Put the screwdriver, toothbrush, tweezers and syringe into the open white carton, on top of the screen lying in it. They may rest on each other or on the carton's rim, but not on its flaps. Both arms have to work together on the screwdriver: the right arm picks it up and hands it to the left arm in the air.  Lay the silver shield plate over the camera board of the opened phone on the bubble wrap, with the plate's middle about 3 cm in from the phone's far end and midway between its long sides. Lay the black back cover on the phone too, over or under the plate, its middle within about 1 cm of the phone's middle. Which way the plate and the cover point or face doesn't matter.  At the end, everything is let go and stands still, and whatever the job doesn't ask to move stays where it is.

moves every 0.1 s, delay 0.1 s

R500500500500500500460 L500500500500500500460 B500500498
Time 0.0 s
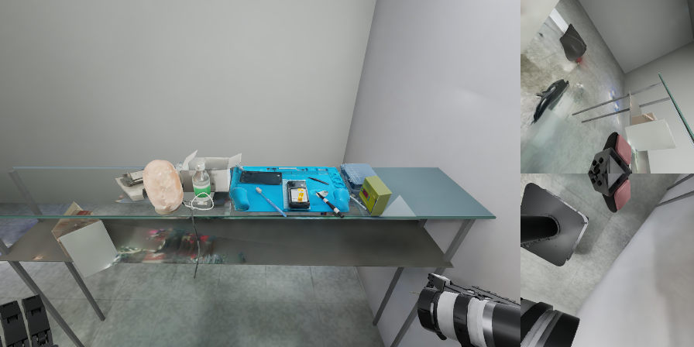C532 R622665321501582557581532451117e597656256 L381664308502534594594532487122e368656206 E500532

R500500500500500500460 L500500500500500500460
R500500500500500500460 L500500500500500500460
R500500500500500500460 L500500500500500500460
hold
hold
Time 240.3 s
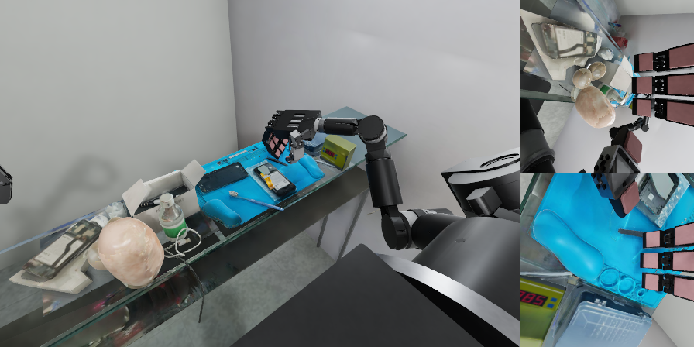C542 R522638427431563465483533593059e596643351 L386580319598481497492474404040e328605196 E464541

R492500502
R493500501
R494500501
R494500501
R495500501
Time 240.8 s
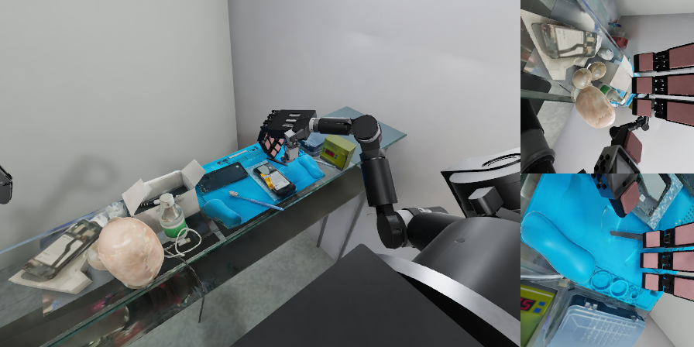C542 R518638428431563465483533593059e593642352 L386580319598481497492474404040e328605196 E464541

R496500501
R496500501
R497500500
R498501500
R498502500
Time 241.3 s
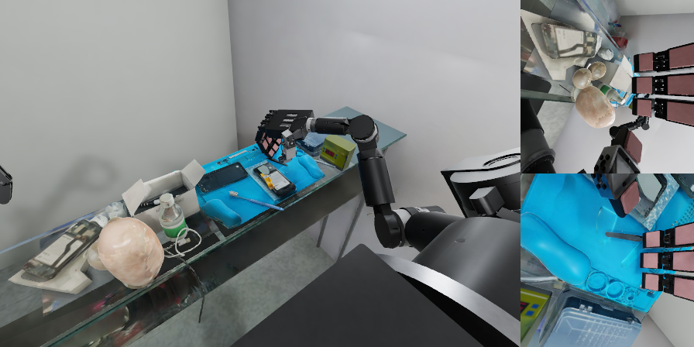C542 R516639429431563465483533593059e591642352 L386580319598481497492474404040e328605196 E464541

R498502500
R499502500
R499502500
R499502500
R499501500
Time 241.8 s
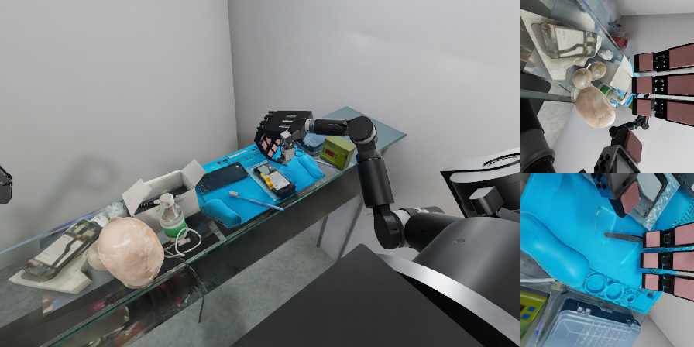C542 R515640429431563465483533593059e591643351 L386580319598481497492474404040e328605196 E464541

R499502500
R499502500
R500502500
R500502500
R500503500
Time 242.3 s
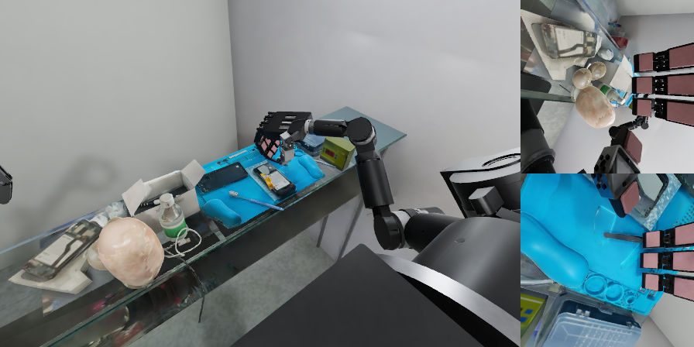C542 R515641429431563465483533593059e591643351 L386580319598481497492474404040e328605196 E464541

R500503500
R500502500
hold
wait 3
R504500498
R508499496
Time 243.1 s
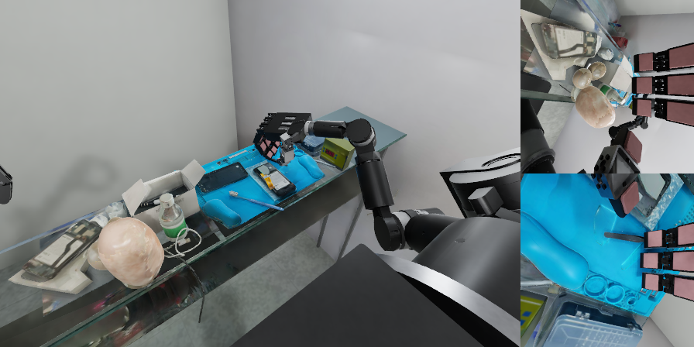C542 R515641428431563465483533593059e591643350 L386580319598481497492474404040e328605196 E464541

R508499496
R507500496
R507500496
R505500497
R504500497
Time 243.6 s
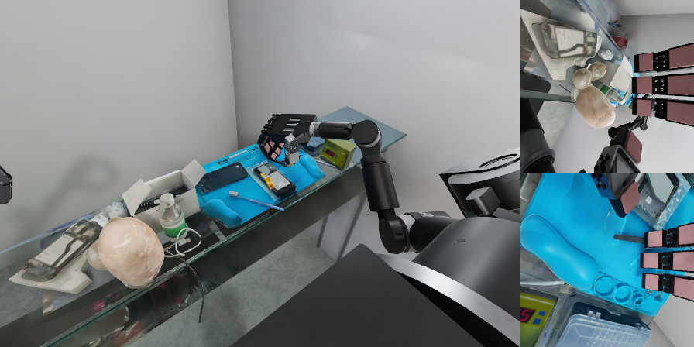C542 R519641426431563465483533593059e594644349 L386580319598481497492474404040e328605196 E464541

R505500497
R505500497
R503500498
R503500499
R503500498
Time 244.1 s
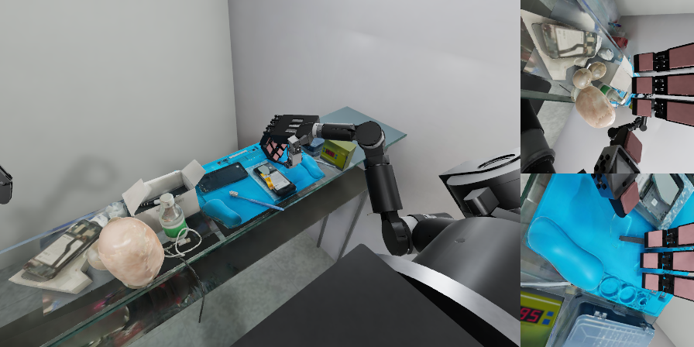C542 R521641425431563465483533593059e596645348 L386580319598481497492474404040e328605196 E464541

R503500497
R503499497
R503499498
R503500499
R502500499
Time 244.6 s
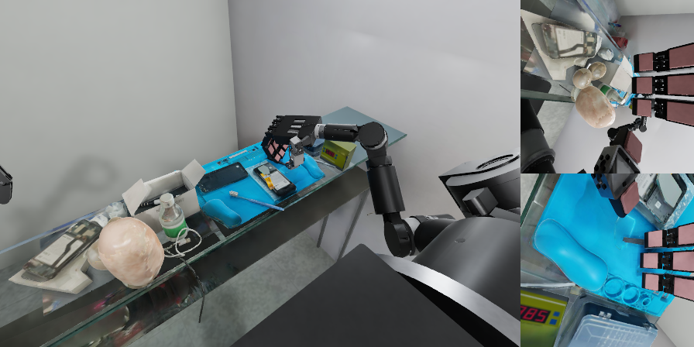C542 R522641423431563465483533593059e597645347 L386580319598481497492474404040e328605196 E464541

R501500499
R502500498
R502500498
R502500499
R502500499
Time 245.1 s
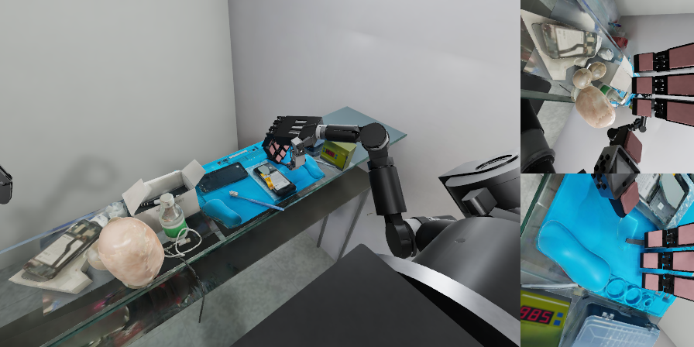C542 R523641423431563465483533593059e598645346 L386580319598481497492474404040e328605196 E464541

R502500498
R502499498
R502499499
R502500499
R502500498
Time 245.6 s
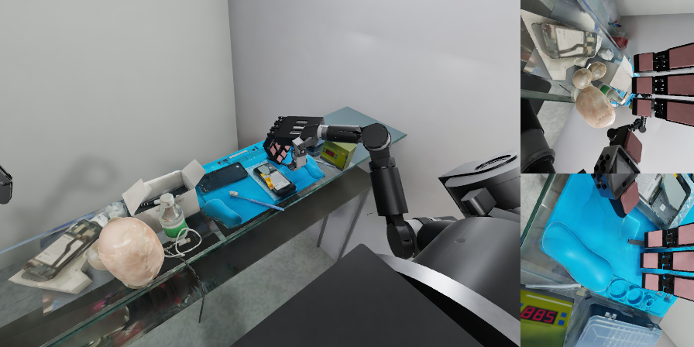C542 R524641422431563465483533593059e599646346 L386580319598481497492474404040e328605196 E464541

hold
hold
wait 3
R501496501
R501492501
R504495504
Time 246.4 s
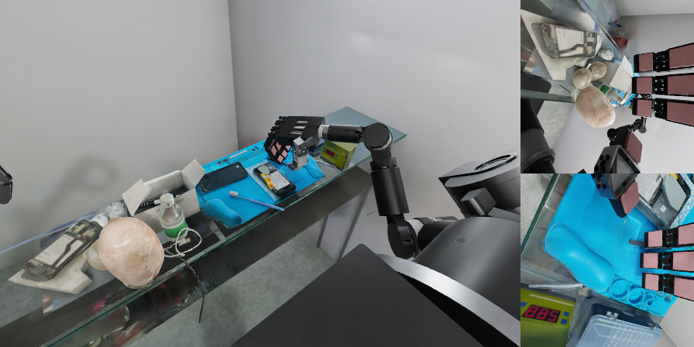C542 R524640421431563465483533593059e599645346 L386580319598481497492474404040e328605196 E464541

R508498508
R509499508
R508499508
R504500505
R504502504
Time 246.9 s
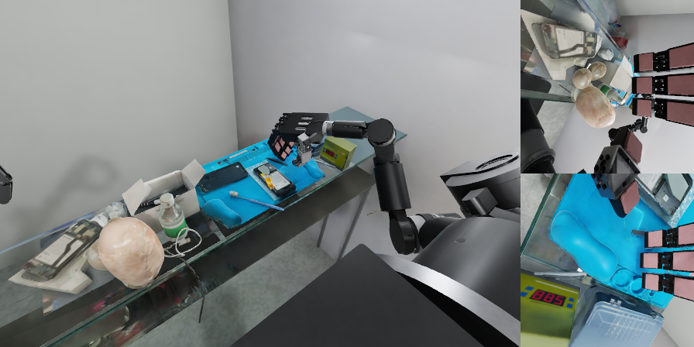C542 R528639425431563465483533593059e601644348 L386580319598481497492474404040e328605196 E464541

R505504504
R505503503
R502504501
R500506500
R499504498
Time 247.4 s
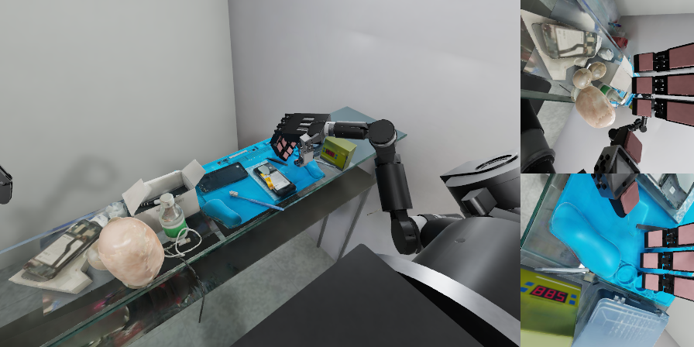C542 R530641426431563465483533593059e602644348 L386580319598481497492474404040e328605196 E464541

R498501496
R498500495
R498500496
R498500496
R498500496
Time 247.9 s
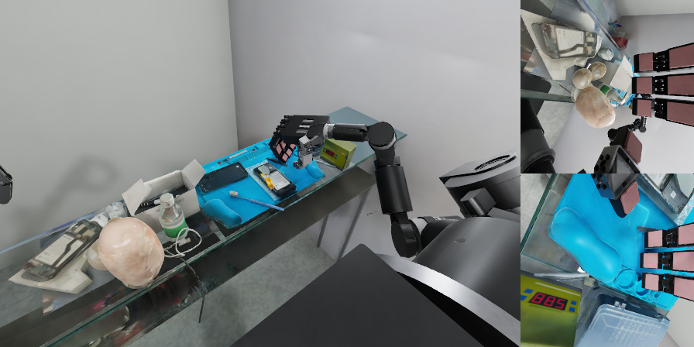C542 R529642424431563465483533593059e602645346 L386580319598481497492474404040e328605196 E464541

R499501498
R498501498
R498500498
R498500498
R498500498
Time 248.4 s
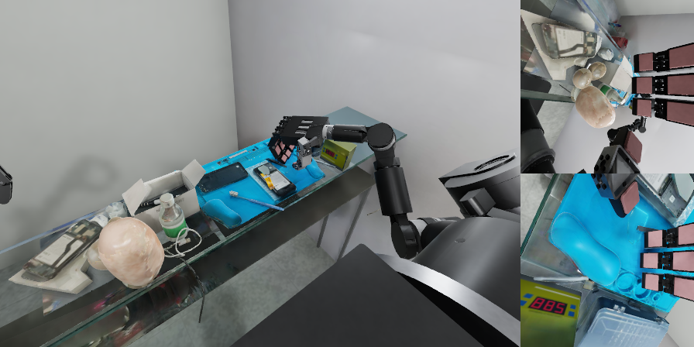C542 R528642423431563465483533593059e601645346 L386580319598481497492474404040e328605196 E464541

R499500498
R499500498
R498500498
R498500498
R499500498
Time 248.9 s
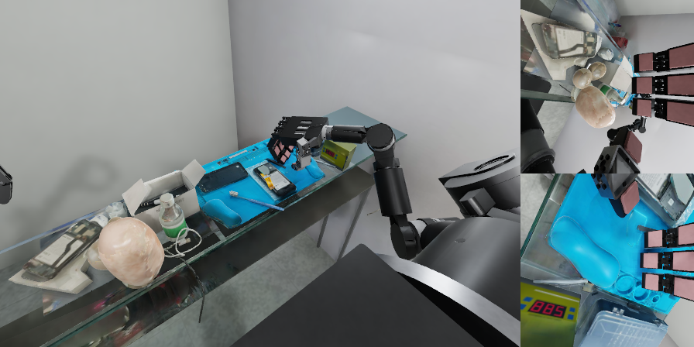C542 R527642422431563465483533593059e601646345 L386580319598481497492474404040e328605196 E464541

R499500498
R498500498
R498500498
R499501498
hold
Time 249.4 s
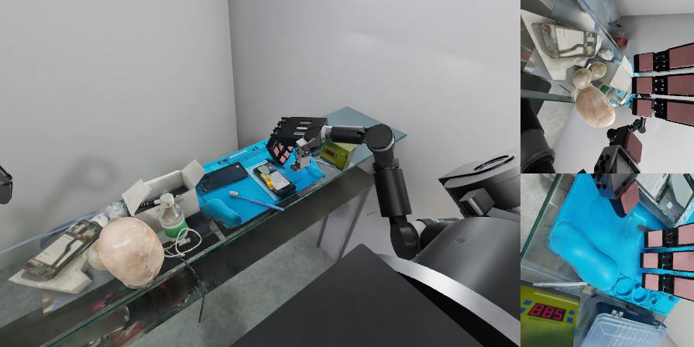C542 R527642421431563465483533593059e601646345 L386580319598481497492474404040e328605196 E464541

hold
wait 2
R500494501
R500488503
R496491506
R491497508
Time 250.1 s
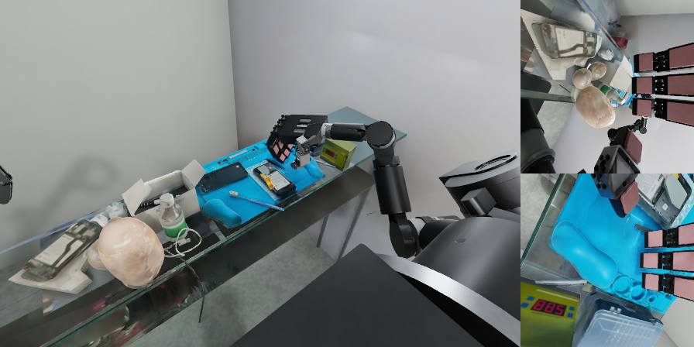C542 R526639422431563465483533593059e600645347 L386580319598481497492474404040e328605196 E464541

R488499508
R488499508
R488498508
R488498507
R493499504
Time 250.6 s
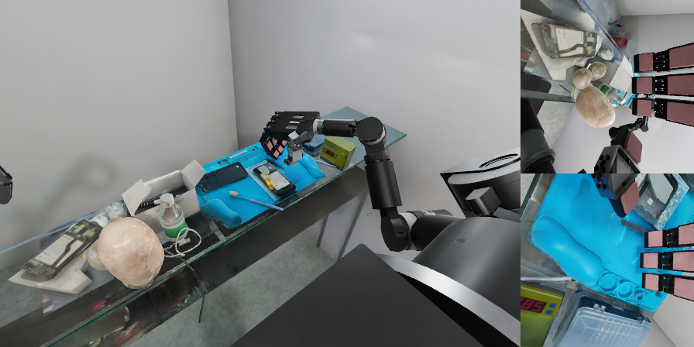C542 R520639426431563465483533593059e595643350 L386580319598481497492474404040e328605196 E464541

R493499505
R490499507
R489499507
R490499506
R491499506
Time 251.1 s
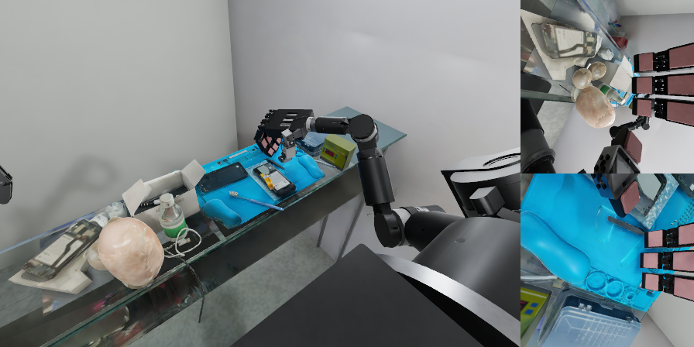C542 R515638429431563465483533593059e591642352 L386580319598481497492474404040e328605196 E464541

R492499505
R493499504
R493499505
R495499503
R496499502
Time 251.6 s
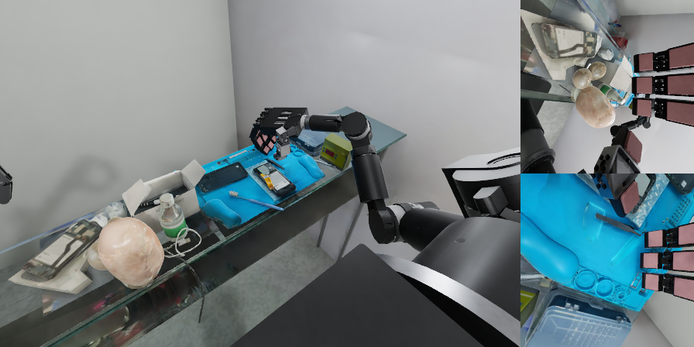C542 R512638432431563465483533593059e588640354 L386580319598481497492474404040e328605196 E464541

R496500503
R495500503
R495500502
R496500502500501500500
R497500502
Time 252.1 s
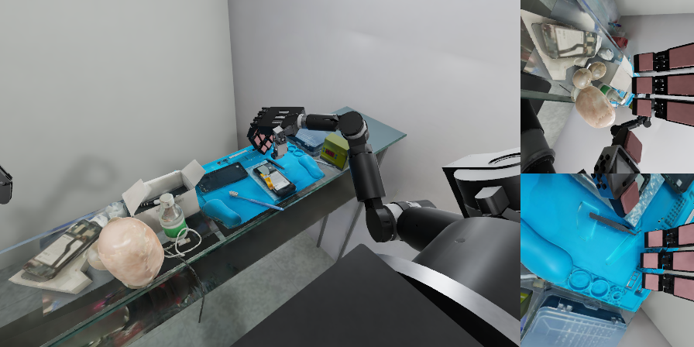C542 R509638433431563465483533593059e586640355 L386580319598481497492474404040e328605196 E464541

R497500502
R497500502
R497500502500501500500
R498500502
R498500501
